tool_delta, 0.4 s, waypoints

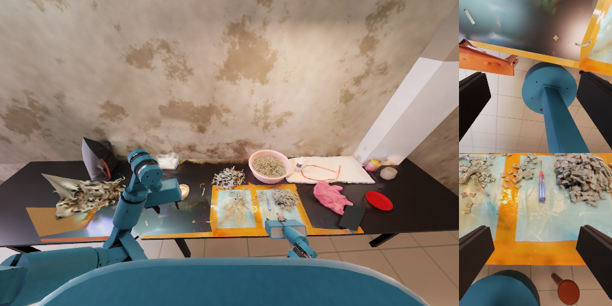R 223 742 355, -2 76 65, 100 -1 3, 72. L -259 602 345, 0 100 5, 97 -1 24, 72. Base. Camera 857, 0 65 76, 100 0 0

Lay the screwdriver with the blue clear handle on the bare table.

R500500500500500500500 L500500500500500500500 B520498500
